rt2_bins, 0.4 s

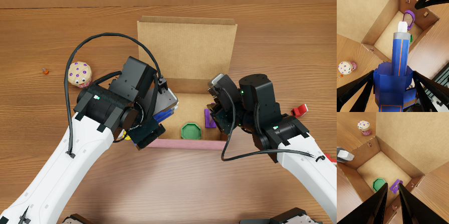R 320 -90 154, 53 44 -72, 65 -76 1, 20. L 266 89 207, 24 -20 -95, -82 -57 -9, 74. Camera 23 42 902, 35 -1 -94, -3 -100 0

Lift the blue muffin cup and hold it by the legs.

0 123 134 134 124 85 168 197 128 128 128 128 128 128 158
